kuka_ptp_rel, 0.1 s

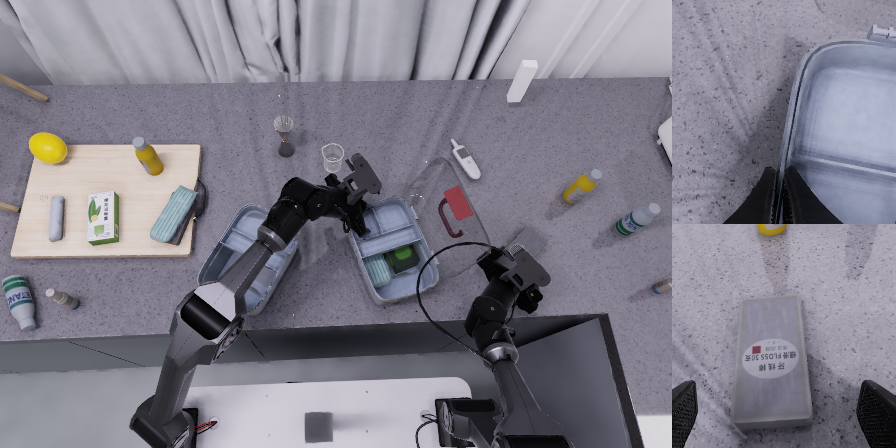R joints -2 69 -28 100 -34 -65, 285 -423 63, 60 -56 -56, -74 -66 -14, 86. L joints -39 128 -126 -18 59 29, 417 -108 89, 27 -53 -80, -89 -45 0, 5. Camera -1 0 1013, 38 -5 -92, -4 -100 4

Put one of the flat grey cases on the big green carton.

R: PTP_REL {A1 0.12, A2 0.04, A3 0.00, A4 0.08, A5 0.05, A6 -0.13}
R: GRIP(86.6)
L: GRIP(0.0)
